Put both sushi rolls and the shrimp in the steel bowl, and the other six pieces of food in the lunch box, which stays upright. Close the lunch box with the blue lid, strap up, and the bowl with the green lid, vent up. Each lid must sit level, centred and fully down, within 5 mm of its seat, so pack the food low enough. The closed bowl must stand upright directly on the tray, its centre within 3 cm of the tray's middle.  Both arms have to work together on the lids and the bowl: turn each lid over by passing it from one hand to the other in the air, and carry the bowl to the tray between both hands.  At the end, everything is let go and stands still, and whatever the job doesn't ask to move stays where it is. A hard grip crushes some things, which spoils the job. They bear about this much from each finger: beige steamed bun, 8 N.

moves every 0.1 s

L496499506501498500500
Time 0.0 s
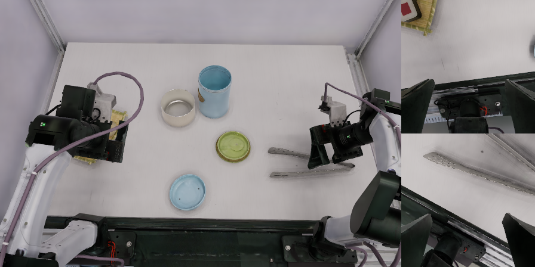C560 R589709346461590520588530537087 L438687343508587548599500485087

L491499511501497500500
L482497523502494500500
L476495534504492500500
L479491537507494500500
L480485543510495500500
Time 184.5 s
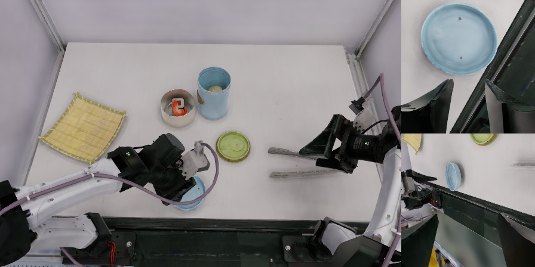C560 R571682336440563549572569500071 L486714325552584515543489410038

L532515482495503489500
L526510487496502491500
L523511493497500493500
L520511498498498494500
L518514498499498495500
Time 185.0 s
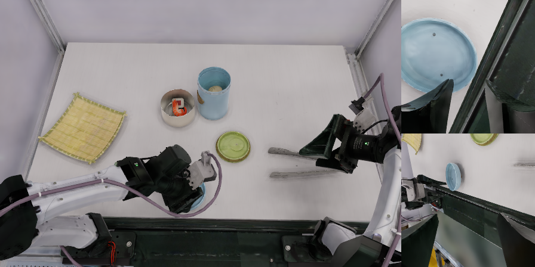C560 R571682336440563549572569500071 L492720320558581509538483409038

L516513498498498496500
L515510500499498496500
L514508502500498497500
L512508501500498497500
L511509501500498498500
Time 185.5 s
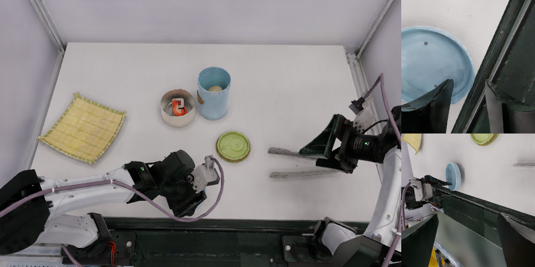C560 R571682336440563549572569500071 L494724320559580509538482409038

L509506501500498498500
L509506502500497498500
L508505502500497498500
L507505502500497499500
L506504502
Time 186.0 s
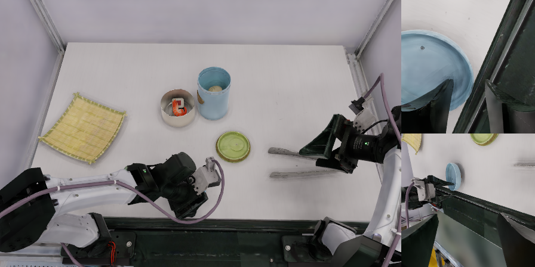C560 R571682336440563549572569500071 L495726319560580508537482409038

L506502502
L505502503
L505502503
L504501503
L503500502
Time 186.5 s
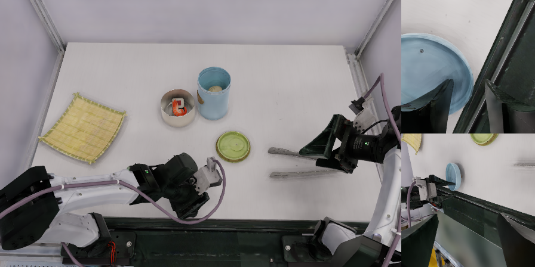C560 R571682336440563549572569500071 L496726319560580509539481410038

L502499502
L501499501
hold
hold
hold
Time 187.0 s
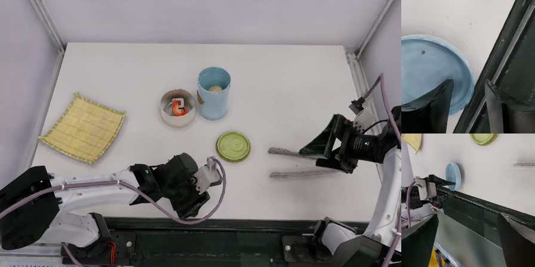C560 R571682336440563549572569500071 L497726320560580510540482410038

L500500500500501500462
L500500500500501500462
L500500500500501500476
L499501499499501501492
L498501498499501501492
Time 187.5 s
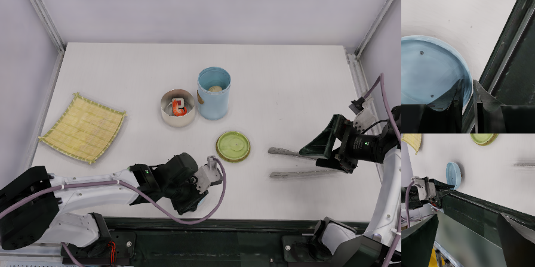C560 R571682336440563549572569500071 L497726320561579511540482410009

L498501498498501501492
L498502498
L497502498
L497502497
L497502497
L498502497
L497502497
L497502498
L497502497
L497499497
L498496497
L498484498
L498473498
L498460502496499499500
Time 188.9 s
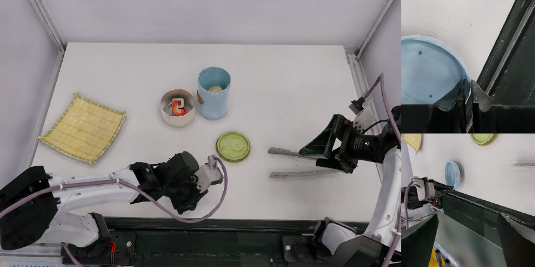C560 R571682336440563549572569500071 L497725320559580511540482410004

L500448507494497494500
L501455506495497494500
L500458511491494491497
L499461512487492490497
L499468509488494491497
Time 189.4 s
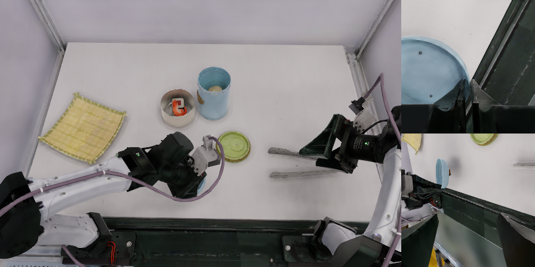C560 R571682336440563549572569500071 L497711326564576511546473416004

L503461514488492488497
L506457513486492485497
L507451518483490482497
L507447524483487480497
L507460513486493485497
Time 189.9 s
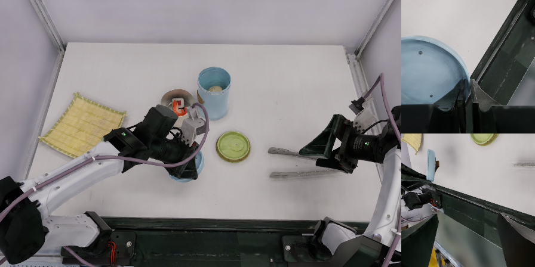C560 R571682336440563549572569500071 L498699335574566512553454429004

R496499504500500502500 L507462510485494485497
R491497508500499505500 L508460513484493484497
R492497508500500504500 L506465511487494487497
R483494516500499510500 L506459517488492485497
R474491524500500516500 L508456517488493484497
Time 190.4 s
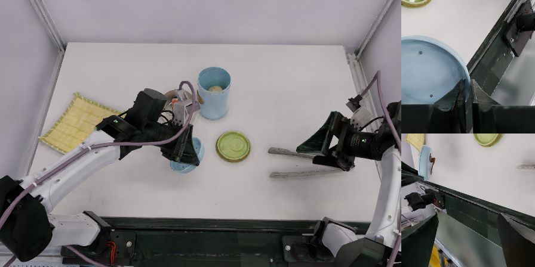C560 R569681338438562548570571500071 L499691340581558512554437444004

R476491522501499516500 L508461514490494485497
R472490526500500519500 L507459519491493484497
R470488529500501521500 L507458517490493484497
R469488529500500521500 L507457518491494484497
R465486530500499523500 L507454521491492483497
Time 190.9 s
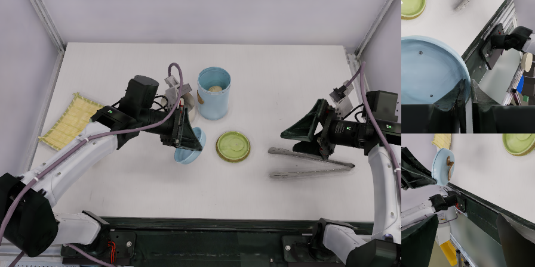C560 R557679347427550547556583499071 L500682347586549515551423461004

R466483534501500524500 L507453521491492483497
R468484532502499522500 L506456519491493484497
R467482533502499523500 L506453521491492483497
R467480534502499524500 L506452522491492483497
R469481531503499522500 L505454520492493484497
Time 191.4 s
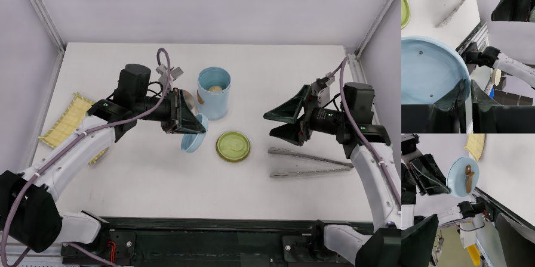C560 R544677357417532546534594497071 L501673354590539521543412479004

R467480531503499522500 L505452522492492484497
R469478529504499521500 L504453521493492484497
R471478527505500519500 L503455520493492485497
R480482520505501514500 L502462515496495488497
R484484516505502511500 L502464514497496489497
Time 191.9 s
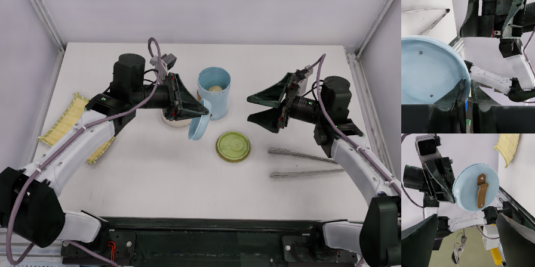C560 R532673366411514543514599496071 L503664360591530528533406495004

R486487513505503509500 L501467513498496490497
R486492512504503507500 L500468513499496490497
R487497511503503506500 L499469512500496491497
R490499511502503505500 L499470511501497492497
R492500509503503504500 L499472510501497493497
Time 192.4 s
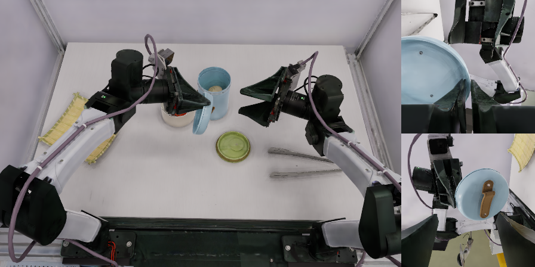C560 R526669368410507543507600498071 L504659363592525530526403502004

R492501507502503503500 L499473510502497493497
R492501506502503502500 L499474510502497494497
R491501505502503502500 L498474511502496494497
R494502505502503502500 L498477511503497495497
R496502505502503501500 L497479509504497495497
